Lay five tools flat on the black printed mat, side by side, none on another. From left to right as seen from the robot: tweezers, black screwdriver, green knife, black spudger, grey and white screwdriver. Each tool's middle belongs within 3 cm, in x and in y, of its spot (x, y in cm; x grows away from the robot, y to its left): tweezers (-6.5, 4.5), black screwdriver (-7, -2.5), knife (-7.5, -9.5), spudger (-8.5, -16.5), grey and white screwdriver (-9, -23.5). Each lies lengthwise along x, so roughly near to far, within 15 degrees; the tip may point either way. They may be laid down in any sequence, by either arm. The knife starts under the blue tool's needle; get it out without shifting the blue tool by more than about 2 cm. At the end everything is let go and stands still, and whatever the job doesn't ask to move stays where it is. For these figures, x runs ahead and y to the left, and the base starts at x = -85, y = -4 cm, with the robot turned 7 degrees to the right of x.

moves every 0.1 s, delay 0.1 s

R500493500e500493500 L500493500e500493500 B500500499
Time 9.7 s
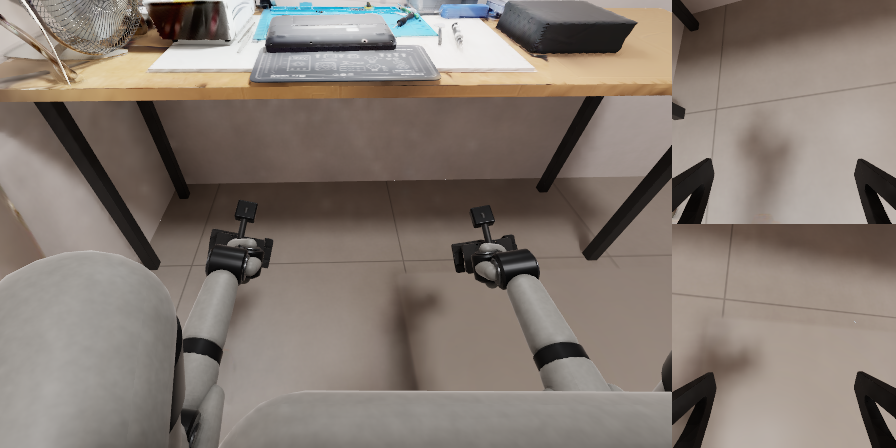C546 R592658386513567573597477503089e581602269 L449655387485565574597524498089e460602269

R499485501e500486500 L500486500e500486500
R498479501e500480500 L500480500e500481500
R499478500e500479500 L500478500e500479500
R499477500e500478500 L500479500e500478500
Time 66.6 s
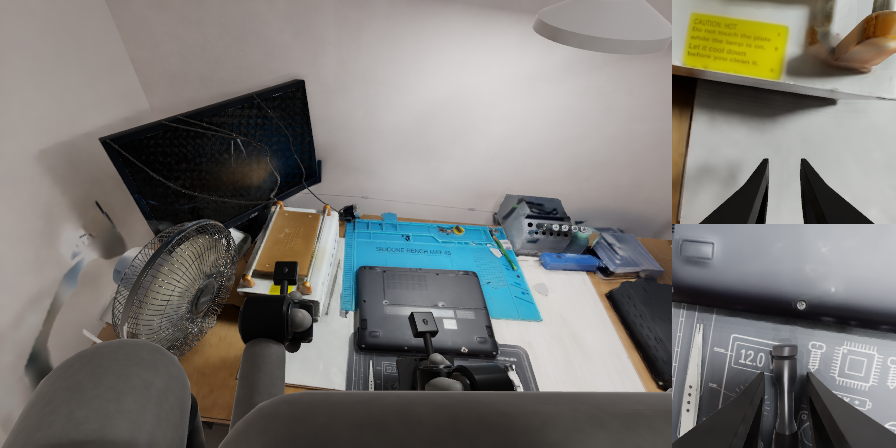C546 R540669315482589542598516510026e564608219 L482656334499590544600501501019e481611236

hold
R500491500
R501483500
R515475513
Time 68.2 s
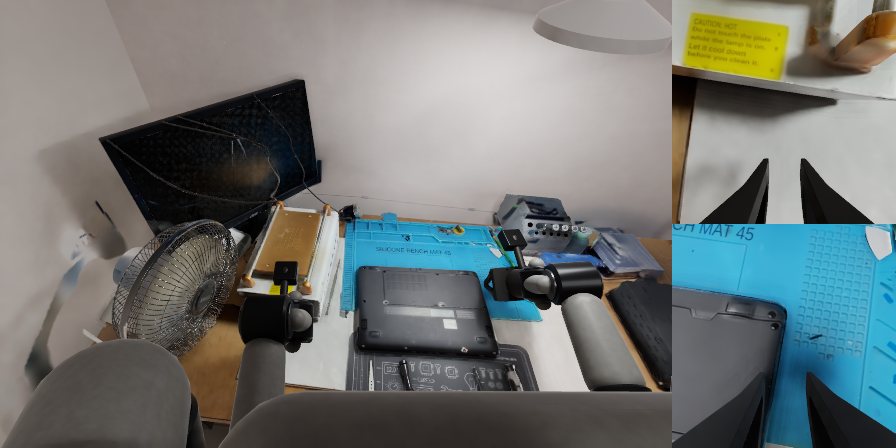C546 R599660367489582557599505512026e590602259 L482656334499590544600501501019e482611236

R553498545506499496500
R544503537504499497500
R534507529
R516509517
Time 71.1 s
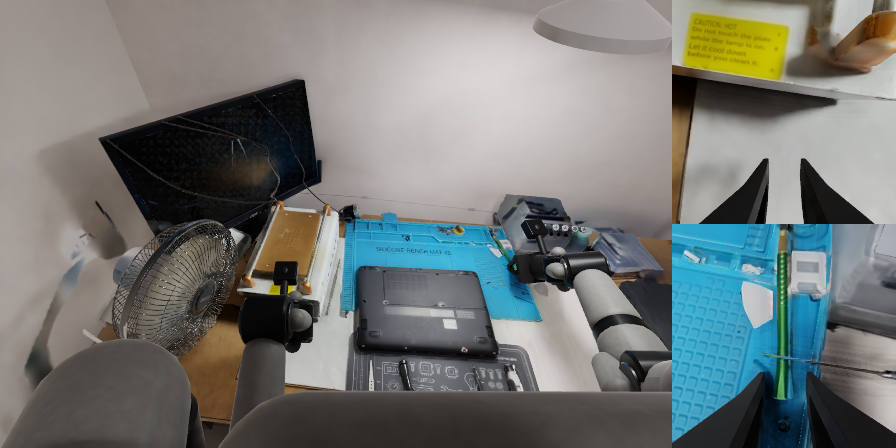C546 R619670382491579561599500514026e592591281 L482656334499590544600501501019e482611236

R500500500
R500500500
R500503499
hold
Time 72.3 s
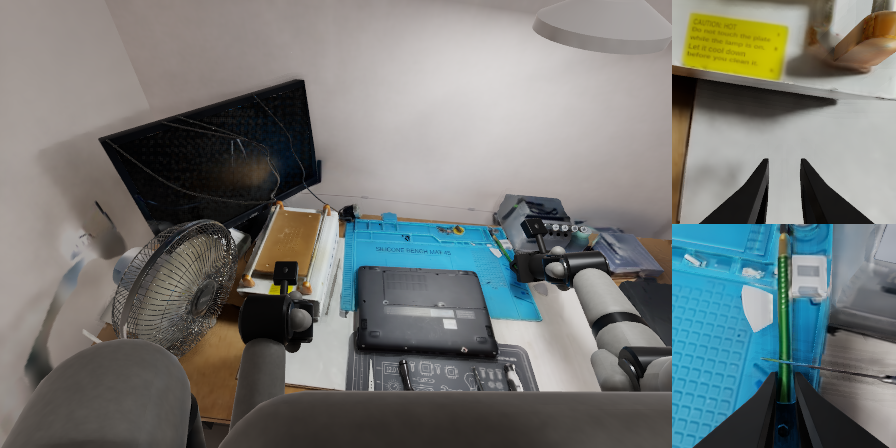C546 R618670383491578561599501514011e592591281 L482656334499590544600501501019e482611236

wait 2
R498498499505500500490
R495498499511500501490
R488500494507501501490
R483500492
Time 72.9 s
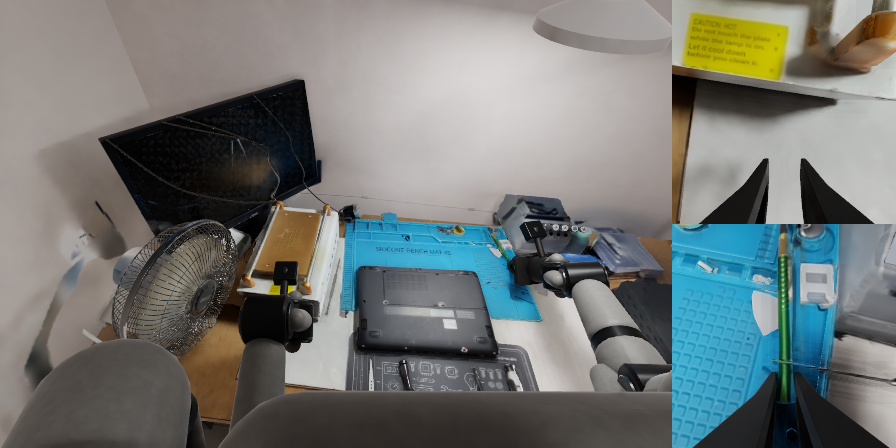C546 R617670382491572568599499514011e591594276 L482656334499590544600501501019e482611236

R483488495
R489475497
R485470488
R479472476
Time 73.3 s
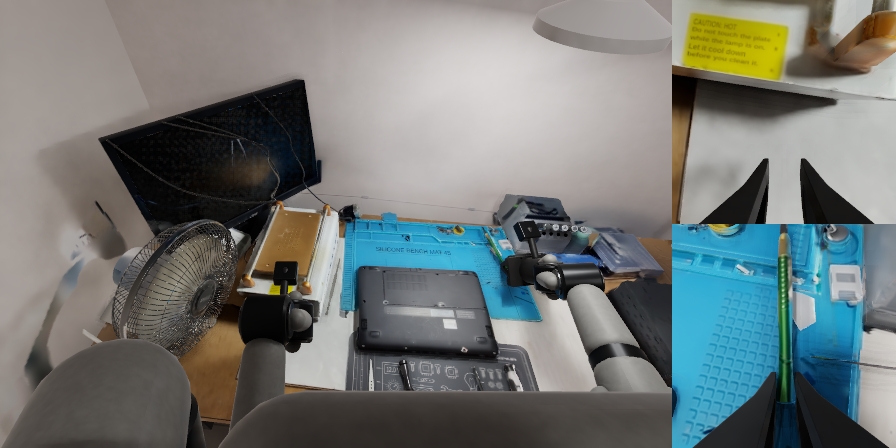C546 R609662380491572568599499514011e590600266 L482656334499590544600501501019e482611236

R465488458498503500490
R460498448496505500490
R453501445496504501490
R451499447497504501490
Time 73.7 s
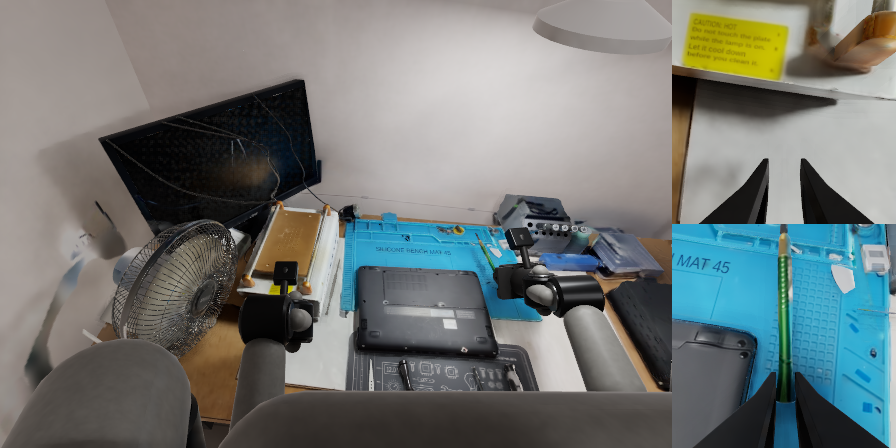C546 R595659362495575566600498509011e586606248 L482656334499590544600501501019e482611236

R448500447497504501490
R449500447497504501490
R452500448497504501490
R455499449497505500490
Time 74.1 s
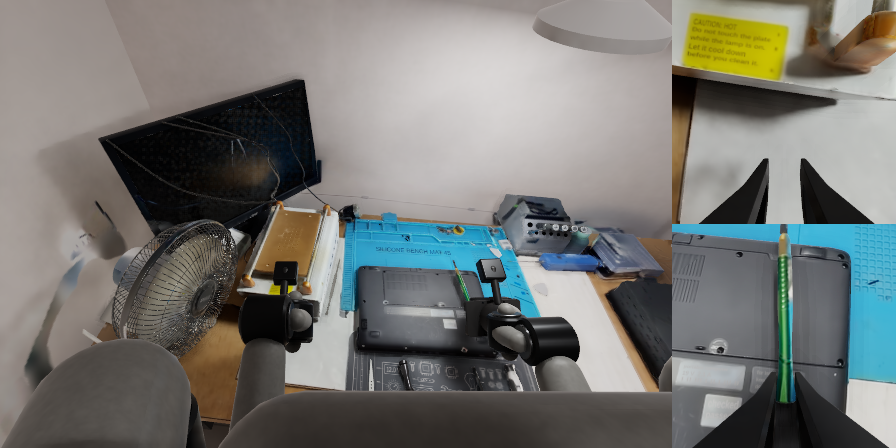C546 R573659341497577564600500504011e576608230 L482656334499590544600501501019e481611236

R462499456498504500490
R468499464498503500490
R483499478
R488497489
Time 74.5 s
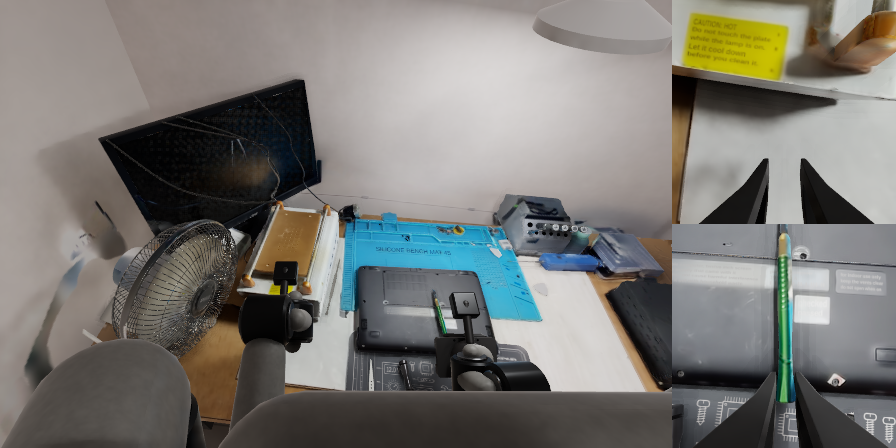C546 R560661325500580560600500501011e568607218 L482656334499590544600501501019e481611236

R499495497e490497493
R499494501e492499497
R498495503
R498495503
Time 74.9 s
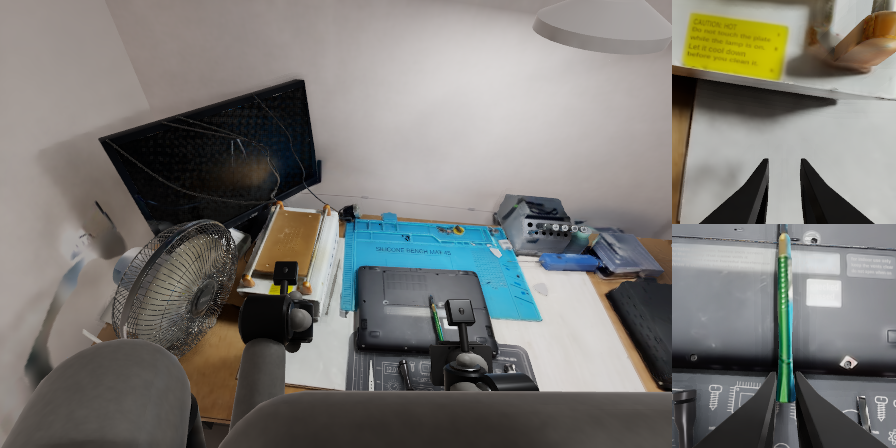C546 R559661323501580561600498500011e566606215 L482656334499590544600501501019e481611236

R499495502
R499495502
R499495502
R499497502
R499497501
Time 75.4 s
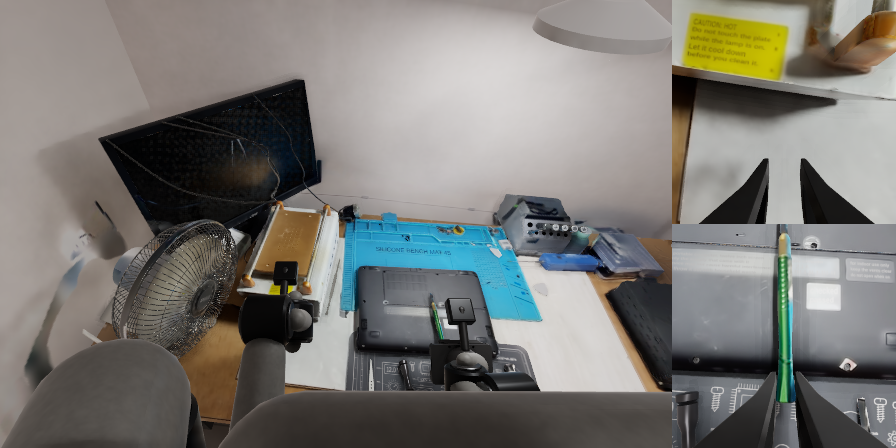C546 R559660324501579561600499500011e565606214 L482656334499590544600501501019e481611235

R499498501
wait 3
B495501500
B491501500
B486501501
B483500501
B482500501
B481500501
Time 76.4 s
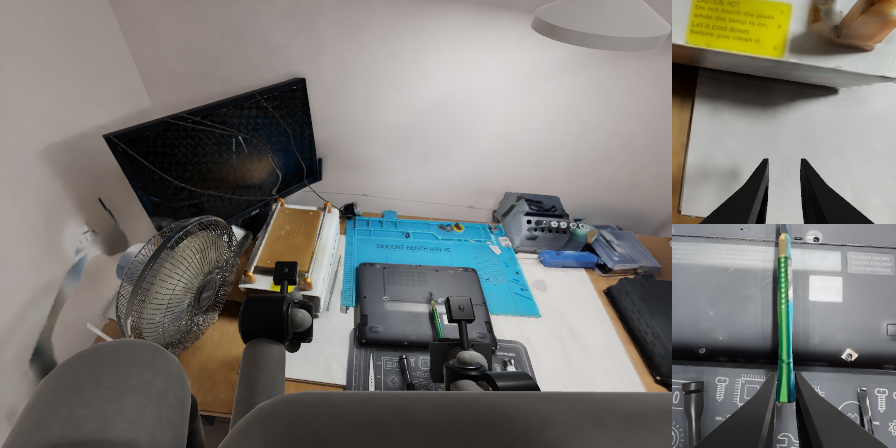C546 R559660324501579562600499500011e565606215 L482656334499590544600501501019e481611236

B481499501
B481499500
B482499501
B482499501
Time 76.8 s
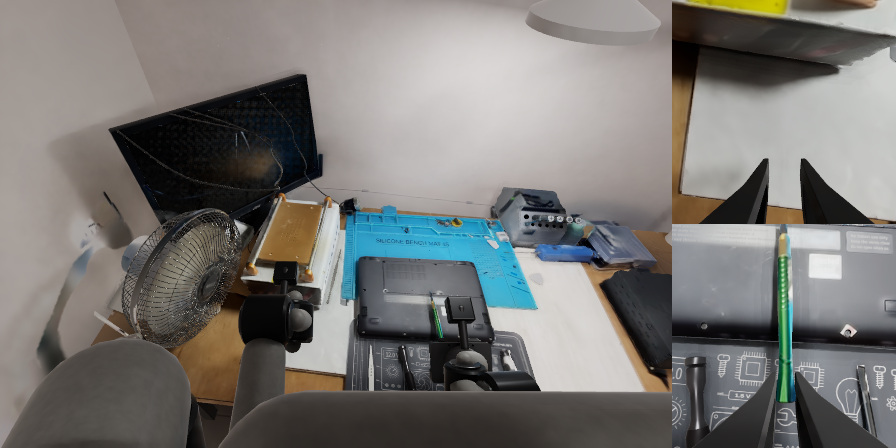C546 R559660324501579562600499500011e565606215 L482656334499590544600501501019e481611236

B482500500
B482500500
B481499501
B481499501
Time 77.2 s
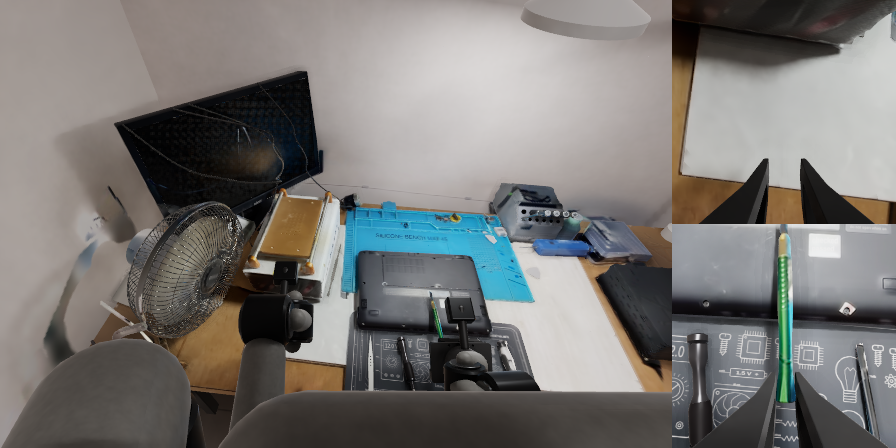C546 R559660324501579562600499500011e566606215 L482656334499590544600501501019e482611236

B481499501
B481499501
B482499501
B482499500
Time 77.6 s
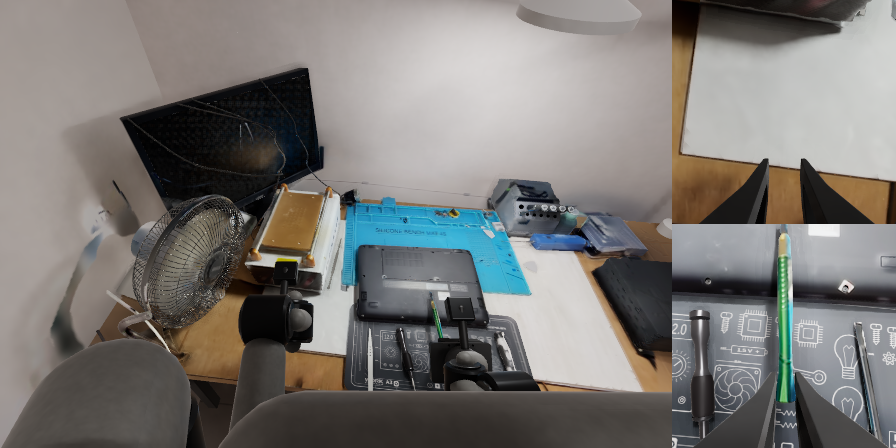C546 R559660324501579562600499500011e565606215 L482656334499590544600501501019e481611236

B482499500
B482500501
B481500501
B481500501
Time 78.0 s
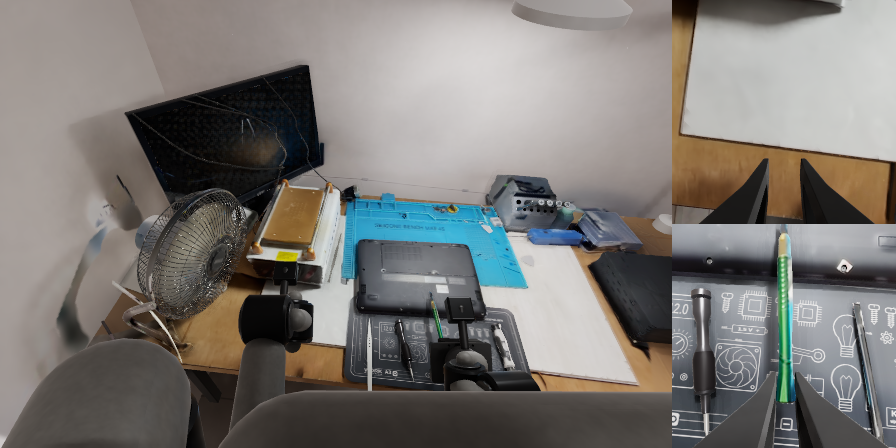C546 R559660324501579562600499500011e566606215 L482656334499590544600501501019e482611236

B481499500
B482499500
B482499501
B482499501
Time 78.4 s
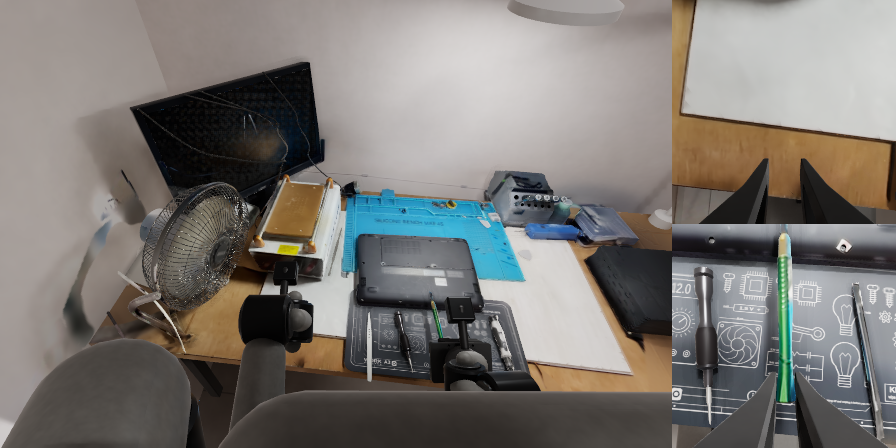C546 R559660324501579562600499500011e565606215 L482656334499590544600501501019e481611236

B482499501
B481499500
B481499500
B481499501
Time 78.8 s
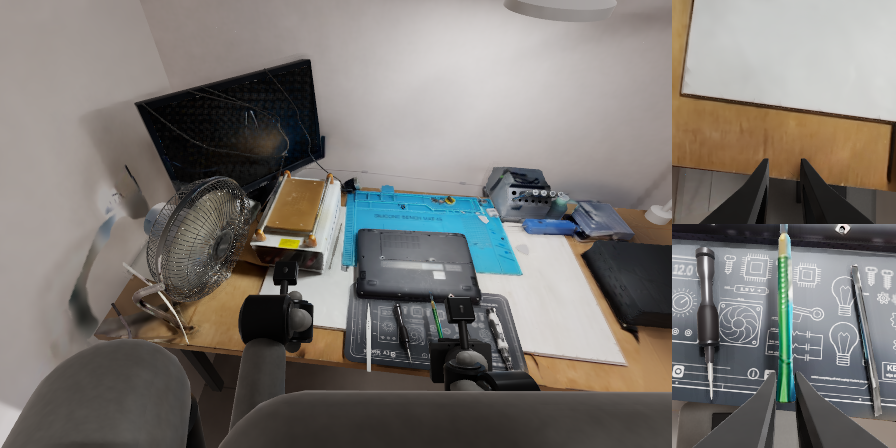C546 R559660324501579562600499500011e565606215 L482656334499590544600501501019e481611236

B486500501
B491500500
hold
hold
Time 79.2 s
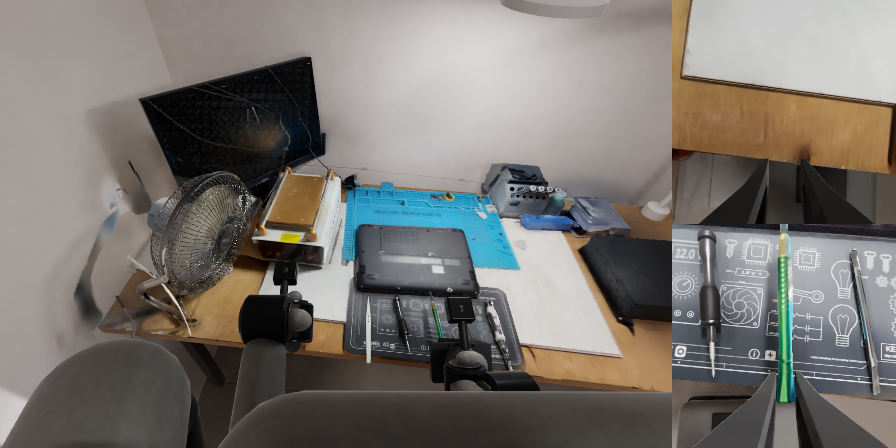C546 R559660324501579562600499500011e566606215 L482656334499590544600501501019e482611236

hold
hold
R500507499
R499516499500500501490
R499519500
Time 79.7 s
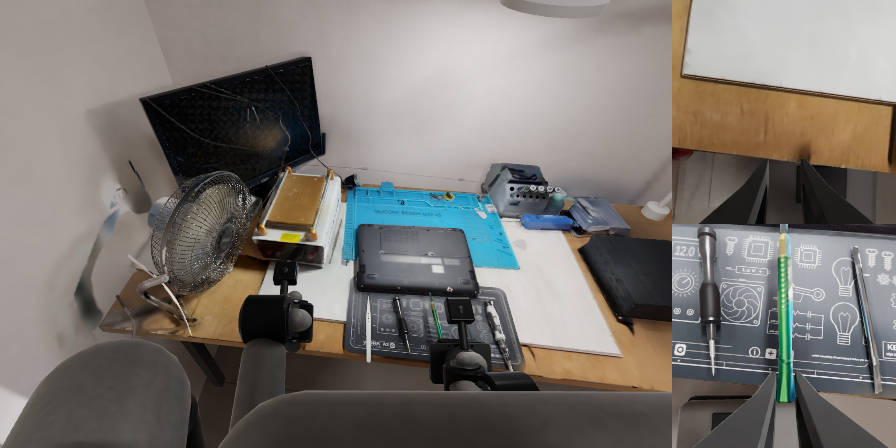C546 R558663324500579561600500501011e565606215 L482656334499590544600501501019e481611236

R502517501
R502513501
R502509502e493500501
R502503503e493500501
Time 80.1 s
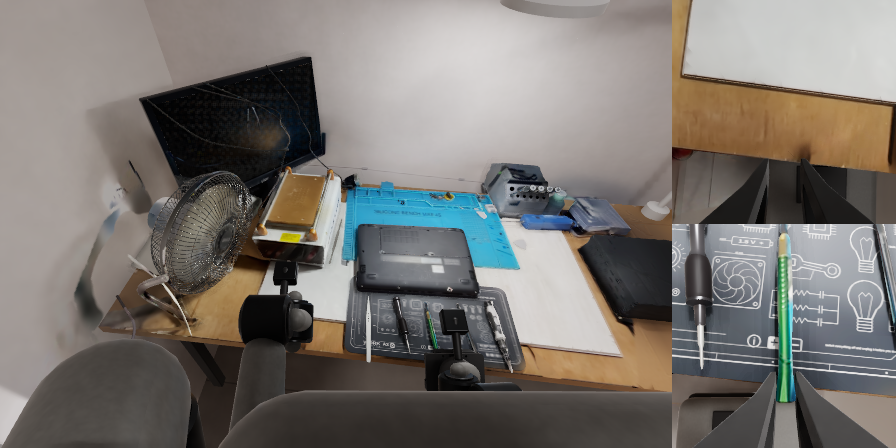C546 R557669323499579561600501501011e565606215 L482656334499590544600501501019e481611236

R503500502
R502500500
R502500500
R502499500
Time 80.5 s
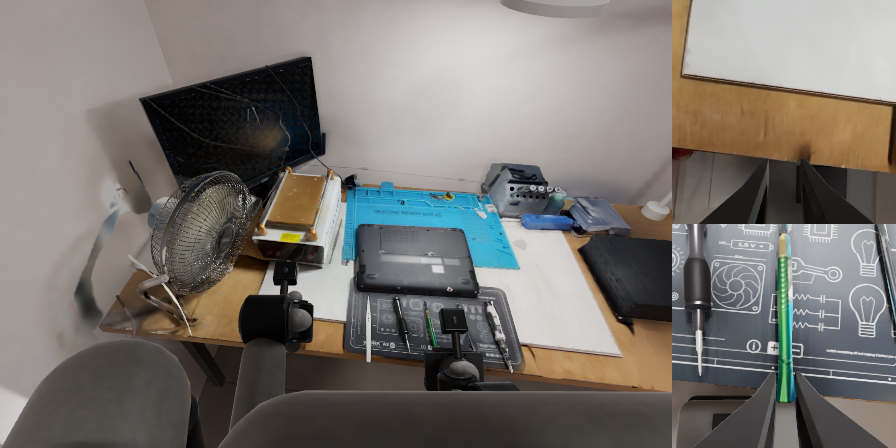C546 R558669324499579561600501500011e563607216 L482656334499590544600501501019e481611236

R502499500
hold
hold
hold
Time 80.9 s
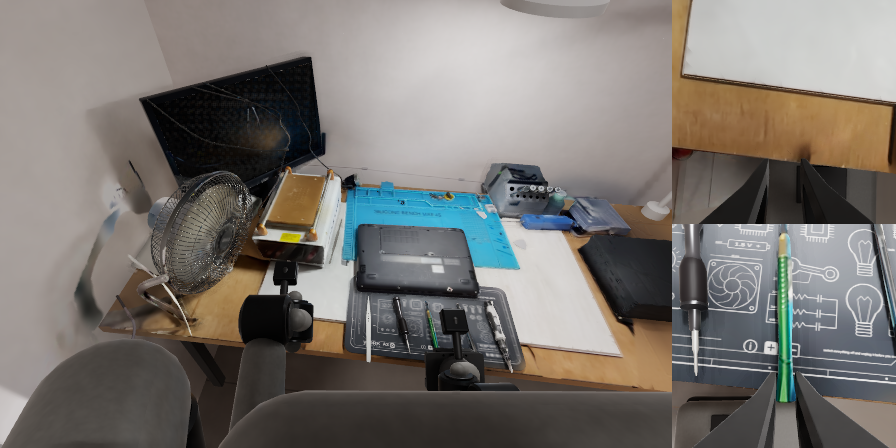C546 R558670324500579562600500500011e563607216 L482656334499590544600501501019e481611236

hold
R500499500500500500514
R500499501500500500513
R500499500500500500511
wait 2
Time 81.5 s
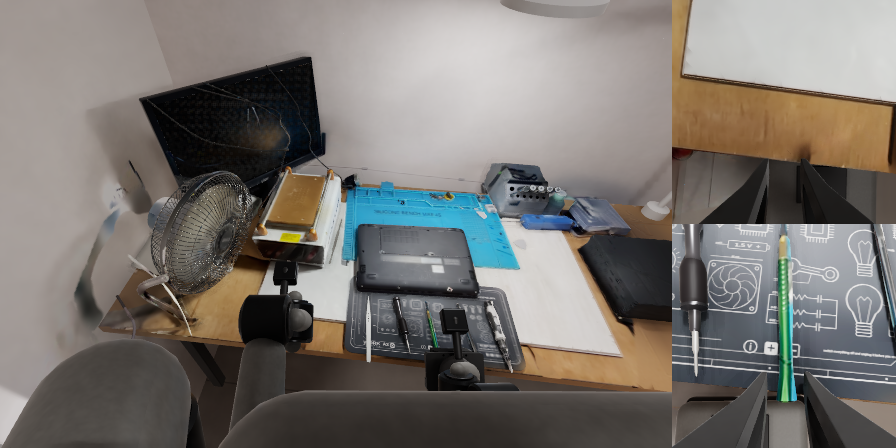C546 R558669324500579562600500500023e563607215 L482656334499590544600501501019e481611236

hold
R500493500
R500487500
R500476500
R499469500
R498474499
R498483498
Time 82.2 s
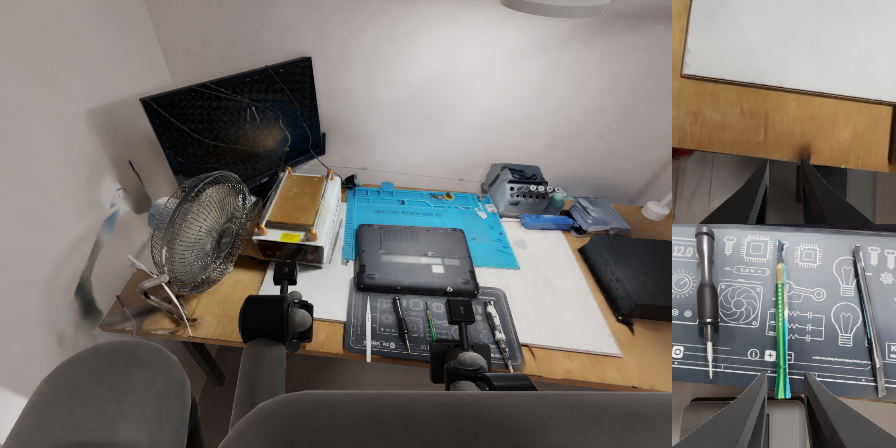C546 R559659325500578562600500500023e563606215 L482656334499590544600501501019e481611236

R499494497
R498497498
R498498498
R498498498
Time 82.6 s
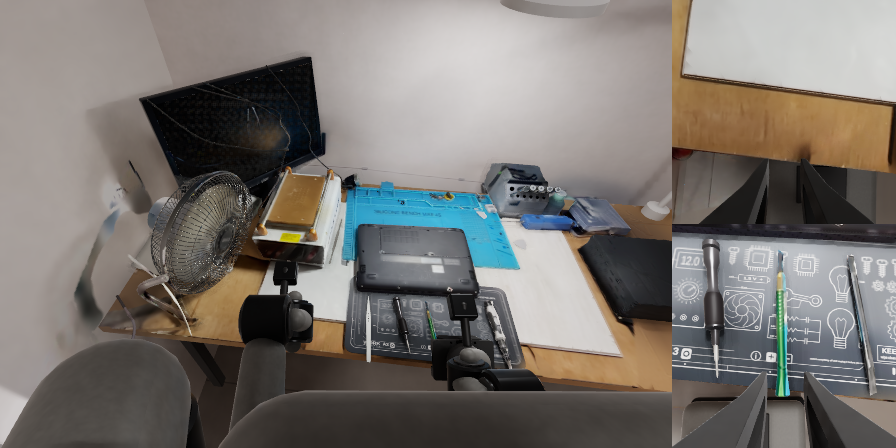C546 R559658325500578562600500500023e564606215 L482656334499590544600501501019e481611236

R498498498
R499498498
R499498499
hold
hold
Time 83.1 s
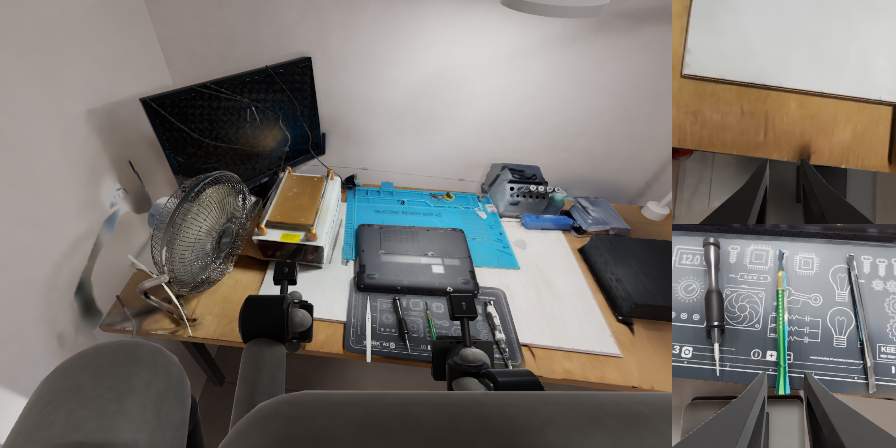C546 R558658324500579562600500500023e564606215 L482656334499590544600501501019e481611236

hold
hold
hold
hold
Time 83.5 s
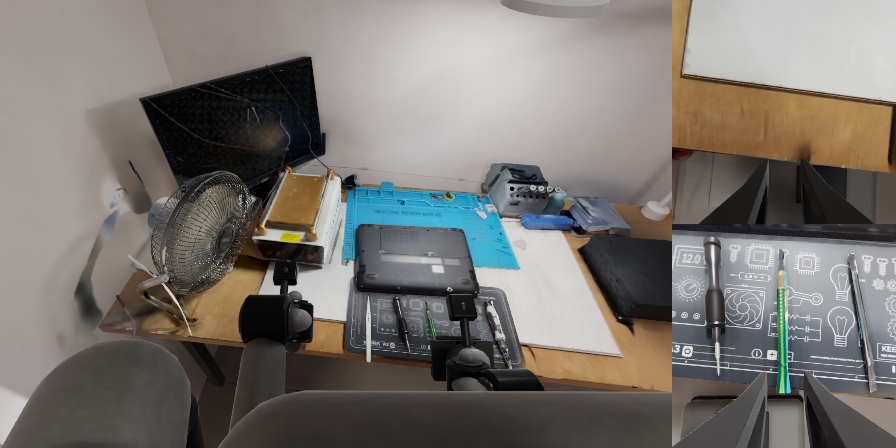C546 R559658324500579562600500500023e564606215 L482656334499590544600501501019e481611236

hold
hold
hold
hold
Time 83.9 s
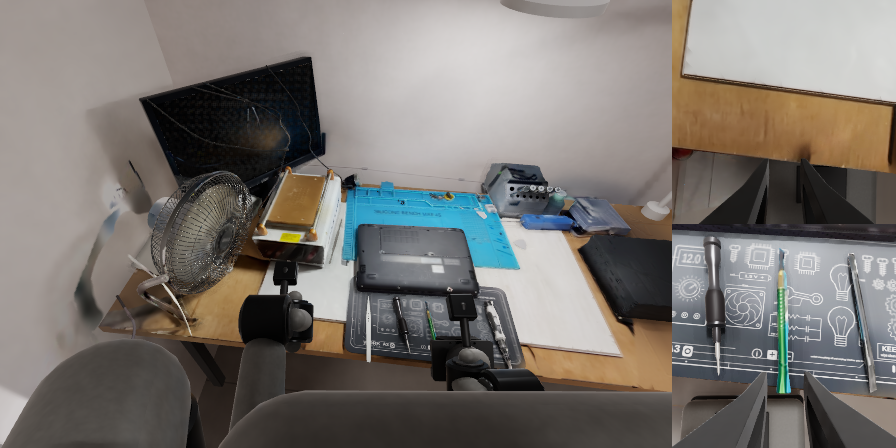C546 R558658324500579562600500500023e564606215 L482656334499590544600501501019e481611236

hold
hold
hold
hold
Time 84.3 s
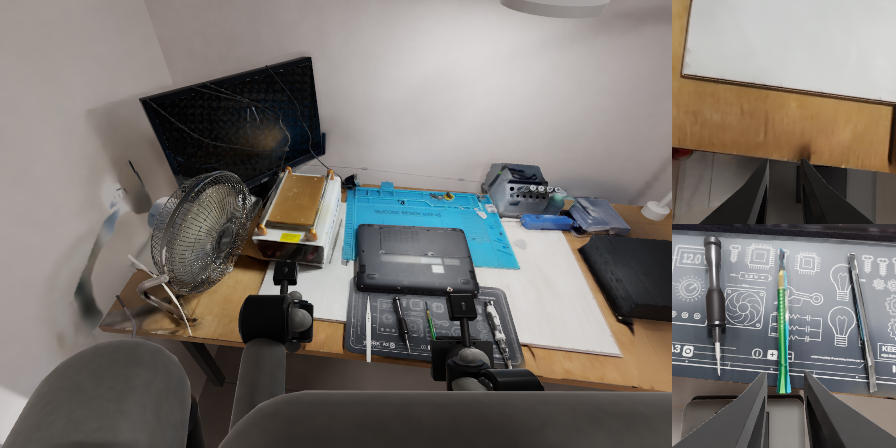C546 R558658324500579562600500500023e564606215 L482656334499590544600501501019e481611236

done
